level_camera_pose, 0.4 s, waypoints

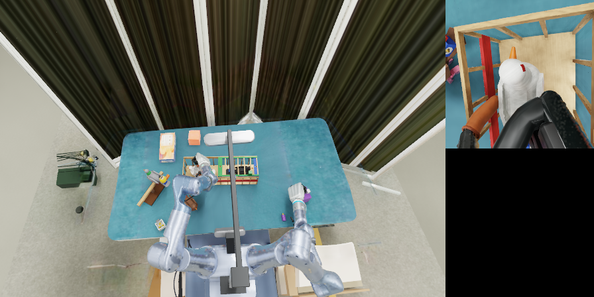R 402 1296 450, 11 99 2, -22 0 97, 70, tips -44 81 128, -59 139 143, -43 77 79, -57 76 66, -73 78 57. L -167 1269 599, -19 95 -25, 6 27 96, 53, tips 16 88 127, 34 137 143, 30 84 80, 44 81 69, 59 84 56. Camera 1354, -2 86 51, 100 2 0
R601824362511599502478500597070t500500500i500500500m500500500r500500500l500500500 L458817400481595475506527596053t500500500i500500500m500500500r500500500l500500500

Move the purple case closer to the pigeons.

R601824362511599502478500597026 L458822400481595475506526596012
